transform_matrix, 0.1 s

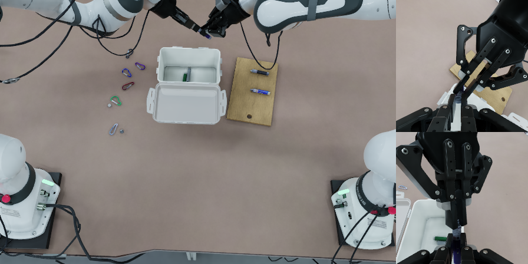R 505 -14 210, -1 70 -72, 100 0 -1, 13. L 504 18 228, 2 -69 -73, -80 -45 40, 12. Camera -271 -11 1123, 41 1 -91, 3 -100 1
right matrix: 0.007 1.000 -0.011 0.505 0.718 0.003 0.696 -0.014 0.696 -0.013 -0.718 0.210; gripper: 0.013
left matrix: 0.602 -0.798 0.016 0.504 -0.574 -0.447 -0.686 0.018 0.555 0.404 -0.727 0.228; gripper: 0.012

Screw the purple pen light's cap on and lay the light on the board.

right matrix: 0.001 1.000 -0.009 0.504 0.709 0.006 0.705 -0.008 0.705 -0.007 -0.709 0.216; gripper: 0.000
left matrix: 0.034 -0.999 0.008 0.501 -0.714 -0.030 -0.699 0.002 0.699 0.018 -0.715 0.215; gripper: 0.000
